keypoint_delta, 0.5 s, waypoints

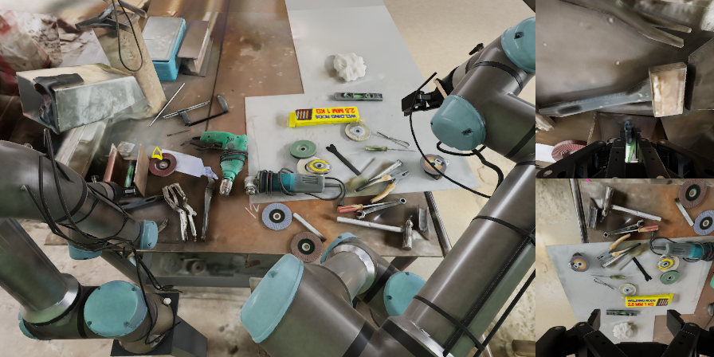R 360 535 539, -1 88 48, -100 -1 -1, 87. L -502 926 566, -6 82 57, -99 0 -11, 13. Camera 969, -1 83 55, 100 1 0

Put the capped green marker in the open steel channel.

R500500500505500500496500500 L499518503488501498513501501
